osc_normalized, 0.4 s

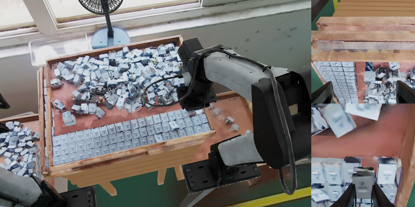R 199 -199 48, 3 3 -100, 2 -100 -3, 19. L 235 313 138, 0 -35 -94, 100 2 -1, 68. Camera -116 -6 737, 45 -11 -88, -22 -97 1

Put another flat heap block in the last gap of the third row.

[0.001, -0.001, -0.001, 0.001, -0.004, -0.001, 0.88, 0.000, 0.000, 0.000, 0.000, 0.000, 0.000, -0.41]
